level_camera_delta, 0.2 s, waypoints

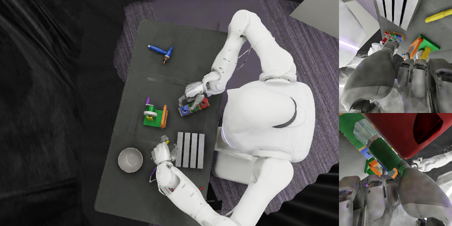R 90 1309 303, -33 65 -69, 90 -2 -44, 27, tips -50 -71 198, -49 -107 196, -28 -72 101, -7 -73 95, 13 -82 86. L 6 1231 103, 31 85 43, -80 -1 59, 35, tips -49 68 196, -48 113 196, -26 75 101, -7 77 96, 12 80 85. Camera 1402, 0 98 21, 100 0 0

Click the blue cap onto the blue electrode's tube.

R500501500501500499511t498504501i499497501m500500500 L500500500500500500503t500500500i500499500m500500500
